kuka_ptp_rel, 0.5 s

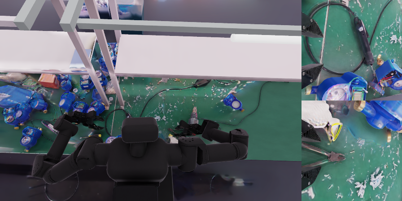R joints -40 -80 92 -104 -30 0 24, 281 -272 20, 13 55 -83, 97 -24 -1, 50. L joints 31 53 18 -117 0 11 -76, 283 306 142, 6 -59 -81, -99 -11 0, 56. Camera -130 -44 1355, 46 -1 -89, 2 -100 2

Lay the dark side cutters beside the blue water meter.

R: PTP_REL {A1 -4.71, A2 -2.85, A3 -3.31, A4 -9.12, A5 -0.74, A6 7.64, A7 5.10}
R: GRIP(6.2)
L: PTP_REL {A1 -7.09, A2 1.37, A3 -8.72, A4 -5.19, A5 -0.37, A6 8.54, A7 1.89}
L: GRIP(55.9)
